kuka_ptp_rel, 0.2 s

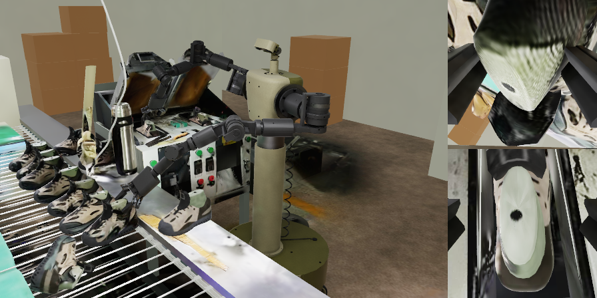R joints 21 43 -29 -79 67 89 110, 471 -711 247, 18 -62 -76, -98 -21 -6, 77. L joints -1 107 88 -28 22 -17 -64, 757 90 83, 73 -13 -68, -28 84 -47, 55. Camera 863 1675 897, -32 -88 -34, -94 34 0

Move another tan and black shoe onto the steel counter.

R: GRIP(77.2)
L: PTP_REL {A1 -1.51, A2 -0.91, A3 -1.06, A4 -2.64, A5 0.39, A6 1.09, A7 0.54}
L: GRIP(54.1)
